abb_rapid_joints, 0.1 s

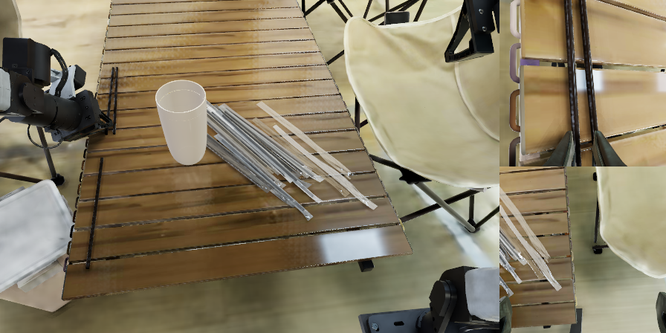R joints -13 76 97 -85 -7 -11, 270 -353 298, 45 1 -89, 0 -100 -2, 98. L joints -3 114 62 -4 22 -19, 452 224 12, 50 -40 -77, 2 -88 47, 15. Camera -81 2 551, 59 -10 -80, -10 -99 5
T_ROB_R: MoveAbsJ [-13.0,76.4,97.1,-84.5,-6.6,-11.2], vmax, fine, tool0;
T_ROB_R: g_MoveTo 98.2;
T_ROB_L: MoveAbsJ [-3.0,113.7,62.2,-4.2,22.0,-18.6], vmax, fine, tool0;
T_ROB_L: g_MoveTo 15.1;

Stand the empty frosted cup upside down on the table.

T_ROB_L: MoveAbsJ [-0.9,107.9,61.5,-7.8,28.3,-15.7], vmax, fine, tool0;
T_ROB_L: g_MoveTo 15.6;
